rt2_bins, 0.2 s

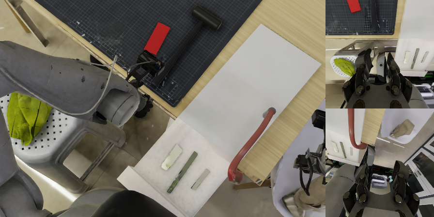R 470 -240 249, 0 -1 -100, 34 -94 1, 70. L 385 219 157, 36 -1 -93, -2 -100 0, 41. Camera 205 15 1218, 17 13 -98, 60 -80 0

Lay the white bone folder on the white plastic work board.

0 128 128 128 128 128 128 107 142 163 135 128 121 128 166
